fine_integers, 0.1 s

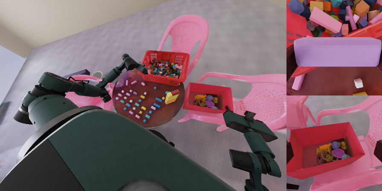R 587 -300 284, 85 8 -53, 9 -100 0, 86. L 649 395 207, 41 -10 -90, -19 -98 2, 70. Base. Head 33 69. Camera 251 35 825, 26 34 -90, 53 -83 -16
58670,-30029,28409,-27002,-1255,-15017,8600,64922,39548,20680,29962,-2779,6665,6954,0,0,0,5817,12003

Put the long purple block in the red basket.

58665,-30030,28411,-27002,-1235,-15008,8600,70474,36699,20636,29496,-3193,7692,5871,-1,0,1,5810,12004
